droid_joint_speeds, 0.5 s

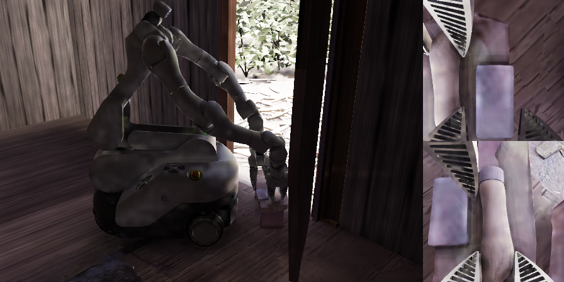R joints -16 -25 -54 -56 -12 -11 52, 524 -74 34, 12 42 -90, 99 -6 10, 36. L joints -8 15 100 -75 -21 57 -30, 461 14 44, 13 -4 -99, -99 1 -13, 62. Base. Camera 198 -1720 914, 1 94 -34, 100 -1 0

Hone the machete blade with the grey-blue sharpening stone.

[0.03, 0.02, -0.01, 0.06, -0.01, 0.04, 0.01, 0.78, 0.02, -0.06, 0.00, 0.07, 0.01, -0.01, 0.00, 0.48, 0.000, 0.000, 0.000]
